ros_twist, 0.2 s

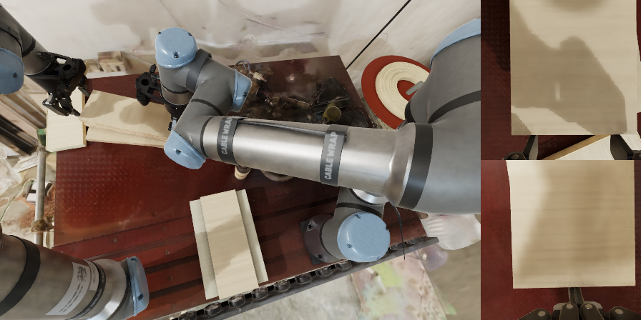R 443 31 121, 5 10 -99, 91 -41 0, 0. L 564 306 113, -5 -11 -99, -91 41 0, 72. Camera 83 -1 748, 30 -19 -93, -24 -96 12

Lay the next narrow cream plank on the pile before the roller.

right_twist: {linear: {x: -0.030, y: -0.011, z: -0.002}, angular: {x: 0.01, y: 0.00, z: -0.02}}
right_gripper: {position: 0.000}
left_twist: {linear: {x: -0.013, y: -0.016, z: 0.000}, angular: {x: 0.00, y: -0.01, z: -0.05}}
left_gripper: {position: 0.071}
